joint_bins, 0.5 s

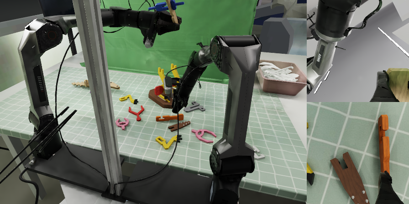R joints 23 105 -69 23 57 -99, 297 -92 65, -6 31 -95, 94 33 5, 32. L joints -27 98 -93 -87 63 -58, 300 -77 399, 1 -100 -8, 83 -4 56, 24. Camera -390 -207 531, 81 25 -54, 29 -96 0

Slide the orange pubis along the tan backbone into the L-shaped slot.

128 129 127 128 128 127 81 128 128 128 128 128 128 0
